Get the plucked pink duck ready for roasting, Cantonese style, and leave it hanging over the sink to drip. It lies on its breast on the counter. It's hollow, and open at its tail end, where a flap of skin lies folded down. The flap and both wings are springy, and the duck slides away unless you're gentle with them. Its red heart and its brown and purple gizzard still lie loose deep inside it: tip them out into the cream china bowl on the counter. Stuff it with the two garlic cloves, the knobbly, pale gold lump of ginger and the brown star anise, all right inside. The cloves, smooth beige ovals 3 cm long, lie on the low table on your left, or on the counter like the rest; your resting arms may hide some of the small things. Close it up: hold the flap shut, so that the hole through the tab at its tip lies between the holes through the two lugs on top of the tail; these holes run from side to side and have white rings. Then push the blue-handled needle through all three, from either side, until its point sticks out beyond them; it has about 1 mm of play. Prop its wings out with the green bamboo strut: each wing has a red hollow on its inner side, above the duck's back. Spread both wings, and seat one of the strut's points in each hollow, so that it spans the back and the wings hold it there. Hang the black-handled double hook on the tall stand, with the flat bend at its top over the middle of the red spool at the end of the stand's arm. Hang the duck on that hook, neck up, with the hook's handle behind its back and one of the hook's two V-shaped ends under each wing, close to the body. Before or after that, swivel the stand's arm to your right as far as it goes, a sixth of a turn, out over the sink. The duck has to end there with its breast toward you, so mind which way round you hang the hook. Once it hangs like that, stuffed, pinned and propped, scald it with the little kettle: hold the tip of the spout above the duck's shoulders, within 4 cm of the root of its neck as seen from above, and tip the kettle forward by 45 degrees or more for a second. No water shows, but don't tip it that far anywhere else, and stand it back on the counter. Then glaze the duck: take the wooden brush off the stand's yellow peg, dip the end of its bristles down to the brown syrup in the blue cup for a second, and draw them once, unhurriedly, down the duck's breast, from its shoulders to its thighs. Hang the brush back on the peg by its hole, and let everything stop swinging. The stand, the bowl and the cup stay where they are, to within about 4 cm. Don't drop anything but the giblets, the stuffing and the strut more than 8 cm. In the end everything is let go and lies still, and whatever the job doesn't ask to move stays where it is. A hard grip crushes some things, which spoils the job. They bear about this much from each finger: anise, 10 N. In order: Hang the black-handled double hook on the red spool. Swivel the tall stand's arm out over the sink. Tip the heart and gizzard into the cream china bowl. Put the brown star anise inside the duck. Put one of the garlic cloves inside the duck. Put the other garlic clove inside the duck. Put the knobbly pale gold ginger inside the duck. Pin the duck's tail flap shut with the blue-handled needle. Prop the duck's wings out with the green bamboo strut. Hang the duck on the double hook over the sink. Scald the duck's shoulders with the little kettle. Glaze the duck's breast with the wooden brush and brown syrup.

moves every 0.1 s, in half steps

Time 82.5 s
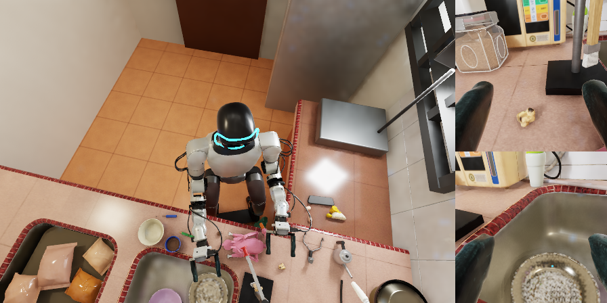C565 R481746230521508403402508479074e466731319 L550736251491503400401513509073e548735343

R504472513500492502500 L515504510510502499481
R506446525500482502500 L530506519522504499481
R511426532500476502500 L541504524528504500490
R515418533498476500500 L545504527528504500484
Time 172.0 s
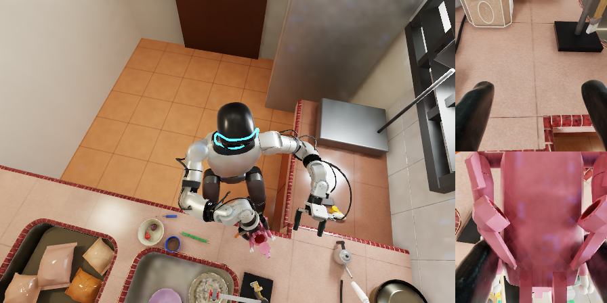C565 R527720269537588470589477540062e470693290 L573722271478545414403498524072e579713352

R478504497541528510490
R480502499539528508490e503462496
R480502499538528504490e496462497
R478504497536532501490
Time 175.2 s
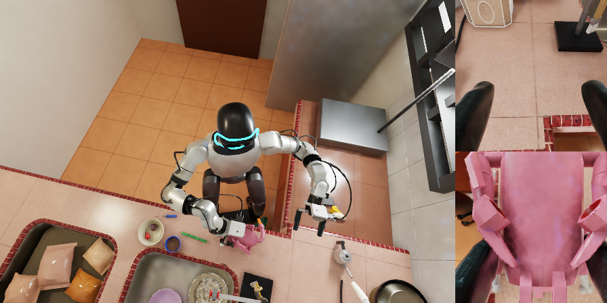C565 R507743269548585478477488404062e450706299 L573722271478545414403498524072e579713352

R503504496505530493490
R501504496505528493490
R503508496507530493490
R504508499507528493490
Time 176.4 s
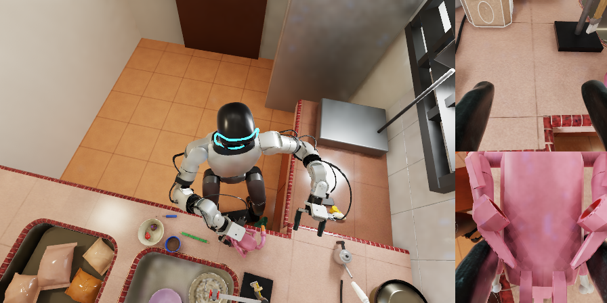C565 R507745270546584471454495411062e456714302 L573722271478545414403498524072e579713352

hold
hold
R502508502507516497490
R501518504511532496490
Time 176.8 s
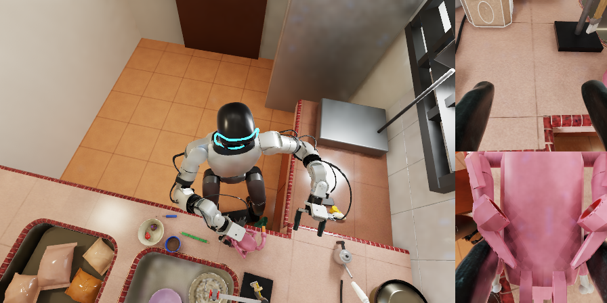C565 R507746269545584470450496414062e456716302 L573722271478545414403498524072e579713352

R497528506511532496490
R497532506509520497490
R503520505505508497490
R506506501e494496499
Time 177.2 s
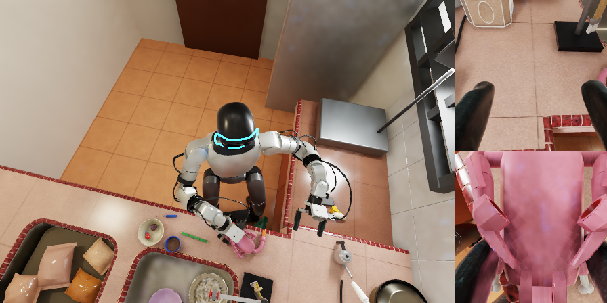C565 R507750270543585468439501421062e458719305 L573722271478545414403498524072e579713352

R506502503500500500514e494494497
R505502505502498500512
R503502505502498500510
R501504506
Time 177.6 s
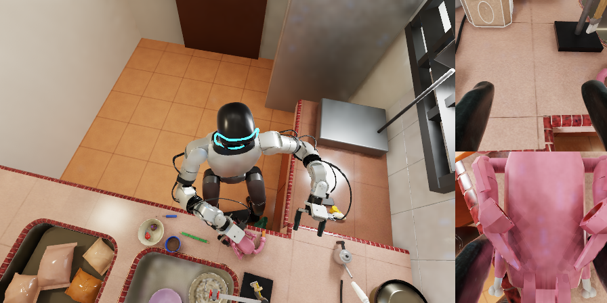C565 R508750270544584468439501421072e457718304 L573722271478545414403498524072e579713352

R499502504
R497502504
hold
hold
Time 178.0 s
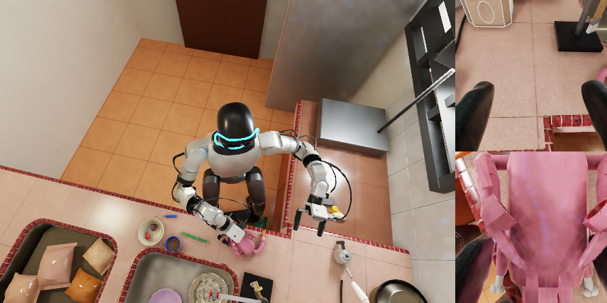C565 R508750270543584468439501420072e456718304 L573722271478545414403498524072e579713352

hold
R489476508497490495500
R477452519493482491500
R467446517494470489500
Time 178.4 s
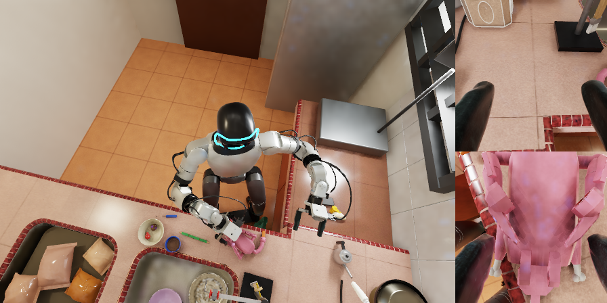C565 R505747271545583469443500418072e453716304 L573722271478545414403498524072e579713352

R467452515494464487500
R466476499496460489468
R473490490496456487468
R471502477494454489470
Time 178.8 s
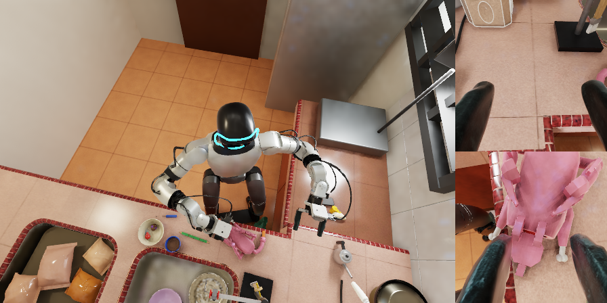C565 R497742272558579482466503406040e440704306 L573722271478545414403498524072e579713352

R466508473493456491486
R471518463493458493493
R475526454493462495500
R485534449494470497482
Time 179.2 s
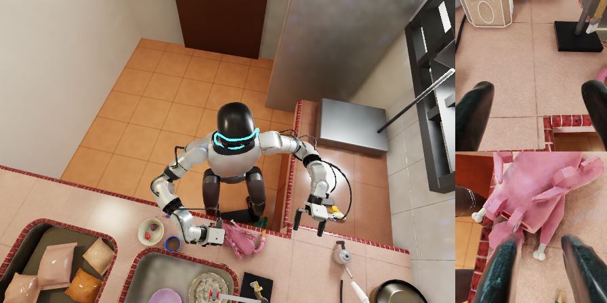C565 R494745267566575496491503400026e441703305 L573722271478545414403498524072e579713352

R491538452494478499483
R493540452496482499479
R493540454496484499486
R496536475498486500500
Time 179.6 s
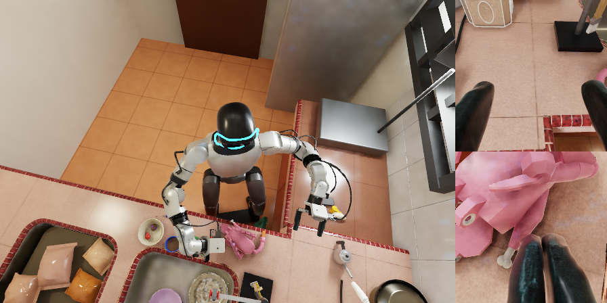C565 R496752260568573503503501400000e449706300 L573722271478545414403498524072e579713352

R498534500498490502500
R499520518498498502500
R502510529498504500500
R503502533500510498500
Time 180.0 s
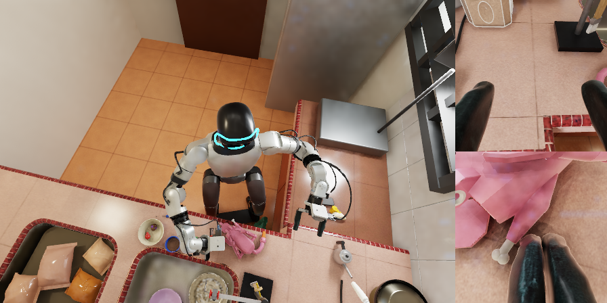C565 R495756262567574502503500400000e449708301 L573722271478545414403498524072e579713352

R507496535501512496500
R513492536501512494500
R516492543503510492500
R520498554509508493500
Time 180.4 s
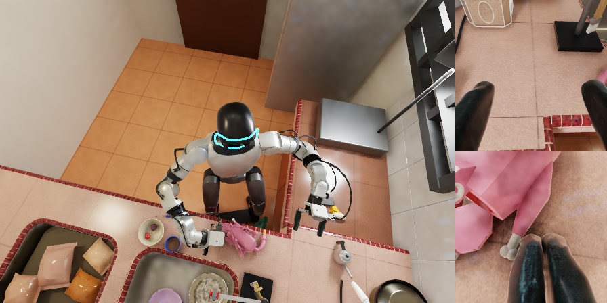C565 R495754264567573489491493401000e442708306 L573722271478545414403498524072e579713352

R523504562511506492500
R526510571515504492500
R520504541505512495500
R517492521499516496500
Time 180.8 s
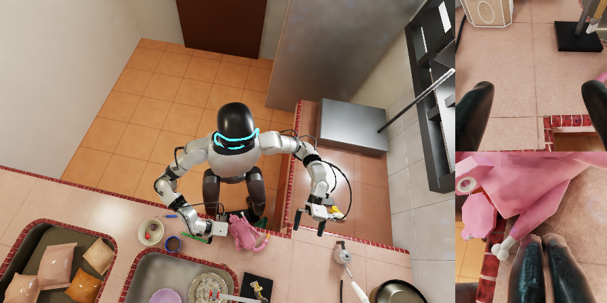C565 R499756275569572492487501401000e440710310 L573722271478545414403498524072e579713352

R517494521499516496500
R521494521499516496500
R521494519499518496500
R522494517499516496500
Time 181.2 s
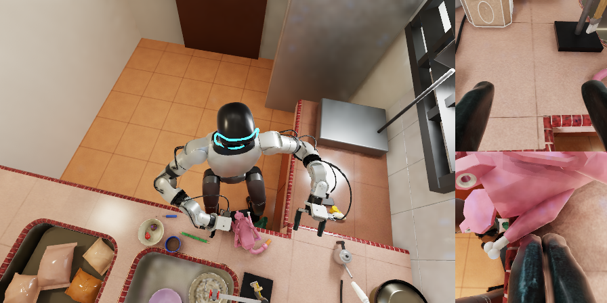C565 R503756279569571485478501402000e439712313 L573722271478545414403498524072e579713352

R522494513499514496500
R519494509498510498500
R511496506498506498500
R509496505500506498500
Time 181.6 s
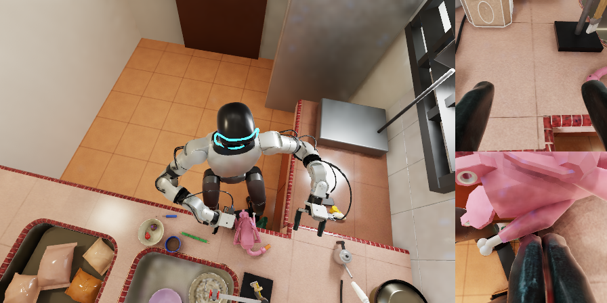C565 R506756281569570481473500404000e440714314 L573722271478545414403498524072e579713352

R511498506501508496500
R515498508501508496500
R513498506498510498500
R510496503498506498500
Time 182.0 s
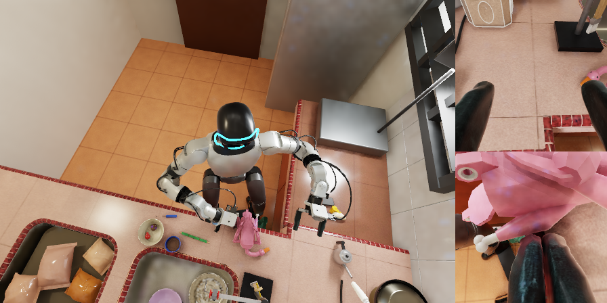C565 R508756282569569478469500405000e440716314 L573722271478545414403498524072e579713352

R504498503
hold
hold
hold
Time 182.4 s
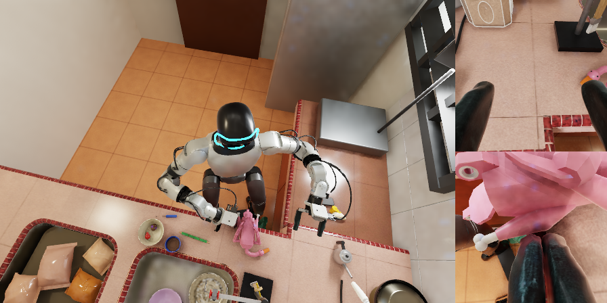C565 R508756282569569477468500405000e441716315 L573722271478545414403498524072e579713352

hold
hold
hold
hold
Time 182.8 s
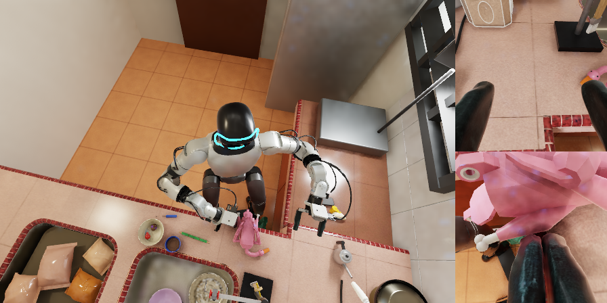C565 R508755282569569477468500405000e441716315 L573722271478545414403498524072e579713352

hold
R511500496
R519500493
R522502489
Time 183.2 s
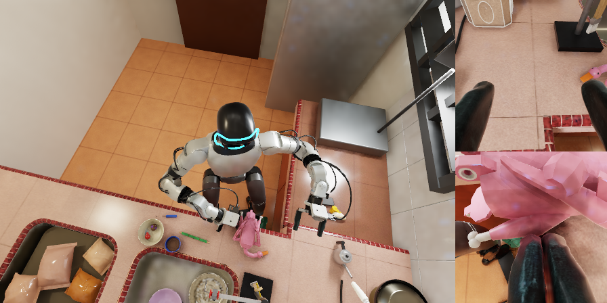C565 R511755281570567477468501405000e442717314 L573722271478545414403498524072e579713352

R520504489
R522504489
R522504489
R490486499500510500500
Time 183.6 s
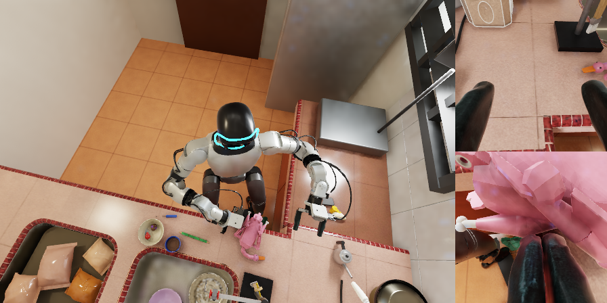C565 R515755280570568476467500406000e445718312 L573722271478545414403498524072e579713352

R459466506497520495500
R456458512497520491500
R453456503494526489514
R440460495494534489507
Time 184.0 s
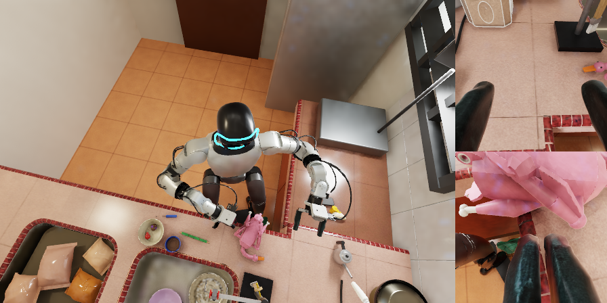C565 R506749281568565464453500412006e439717319 L573722271478545414403498524072e579713352

R456472494495524493500
R459468488491524493513
R447472486491532493516
R429472487491540491516
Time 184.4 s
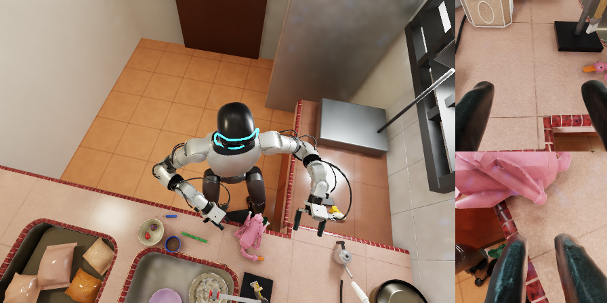C565 R496746280562561450437500423022e434716329 L573722271478545414403498524072e579713352

R430466483490542488509
R432466482489542490505
R434470484491542491500
R435474488493542493500
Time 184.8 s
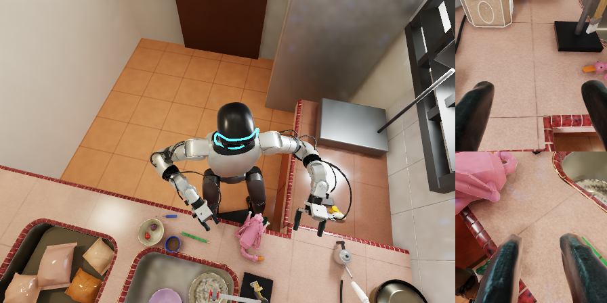C565 R485742278551555434420500439028e431714339 L573722271478545414403498524072e579713352

R436478493495544493500
R440480495497544493500 L479508507502500498500
R442486497499544496500 L457516514
R443490500499542496500e500492530 L440522519506500499500
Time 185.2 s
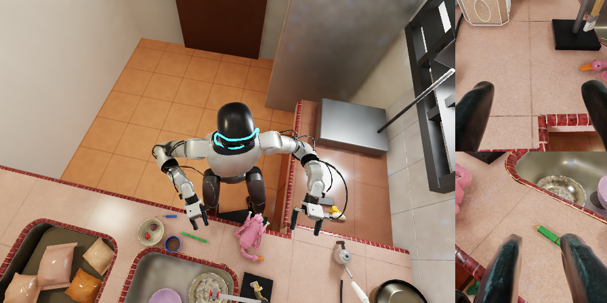C565 R472738276529552420406502467028e431714347 L569724272479546414403499523072e577715352

R445492504501542496500e500490528 L438522521506500499500
R445494506503544496500 L438524521509502497500
R447494506503544494500 L436528523509502497500
R448500508505544495500 L436530523509502497500
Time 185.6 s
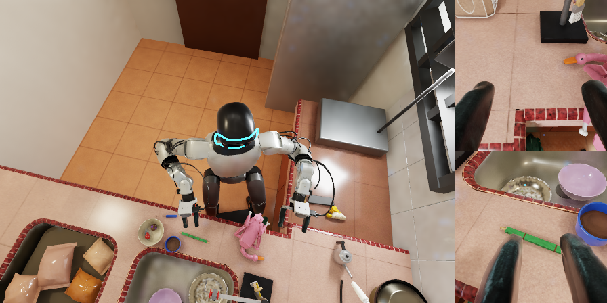C565 R463737276510551415401504491028e432713351 L560726274480548415403499523072e575718353

R448500508505544497500 L434528523508502499500
R450502511505544497500 L434528523508502499500
R450502511505542497500 L434528523508502499500
R452504511505542497500e506508501 L432528522509504497500
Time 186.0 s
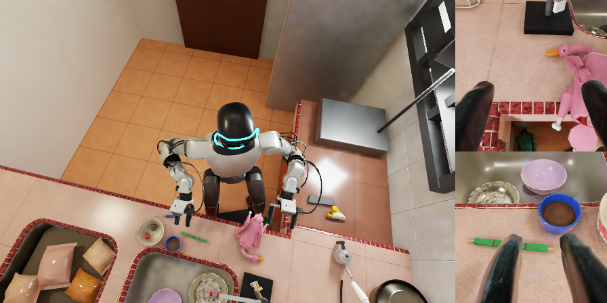C565 R453736278485552416403506522028e435716353 L549731278481551416402499521072e570724351

R454504511505542497500e507508497 L432528522509504497500e483516491
R459510516505544495500 L432528522509504497500e485512494
R463516519505544495500 L432528524508504499500
R469520520505542495500 L434528521508504501500
